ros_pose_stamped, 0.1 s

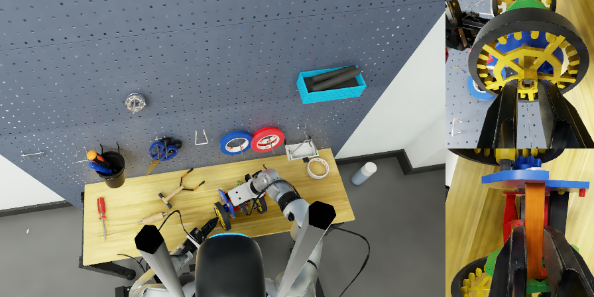R 308 -64 108, -6 44 -90, 90 41 14, 13. L 245 22 84, 69 -72 0, 9 9 -99, 16. Camera 6 17 1128, 43 -3 -90, -4 -100 1
right_pose: {position: {x: 0.3081, y: -0.0639, z: 0.1079}, orientation: {x: -0.512, y: -0.828, z: -0.174, w: 0.145}}
right_gripper: {position: 0.0129}
left_pose: {position: {x: 0.2453, y: 0.0216, z: 0.0841}, orientation: {x: -0.219, y: 0.673, z: -0.637, w: 0.304}}
left_gripper: {position: 0.0156}

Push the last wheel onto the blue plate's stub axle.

right_pose: {position: {x: 0.3081, y: -0.0639, z: 0.1079}, orientation: {x: -0.512, y: -0.828, z: -0.174, w: 0.146}}
right_gripper: {position: 0.0000}
left_pose: {position: {x: 0.2473, y: 0.0186, z: 0.0849}, orientation: {x: -0.221, y: 0.672, z: -0.638, w: 0.304}}
left_gripper: {position: 0.0000}
